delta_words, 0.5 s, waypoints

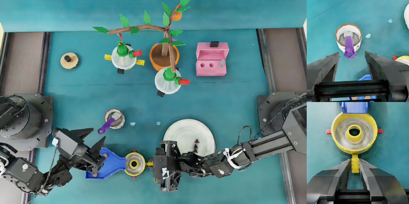R -6 772 -10, -72 69 3, 2 -2 100, 12. L -171 671 78, 44 61 66, 84 -2 -55, 41. Camera 796, 0 97 26, 100 0 0

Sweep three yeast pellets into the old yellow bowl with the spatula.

R tipaway 0 close 12 L left 7 down 16 near 7 tipnear 1 ccw 3 tipleft 1 close 1
